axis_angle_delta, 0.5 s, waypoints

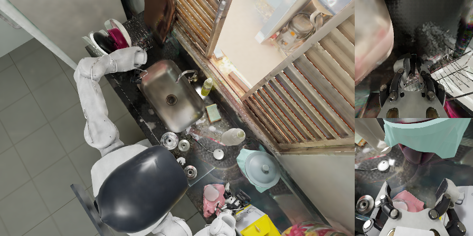R 354 -347 136, 79 22 -58, 26 -97 -1, 120. L 289 644 14, -18 30 -94, -80 51 32, 13. Camera 201 4 1222, 11 15 -98, 81 -59 0

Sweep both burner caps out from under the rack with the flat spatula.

left position: 0.0 -2.0 0.1; rotation: -0.03 0.03 -1.00 18.2; gripper: 0.0
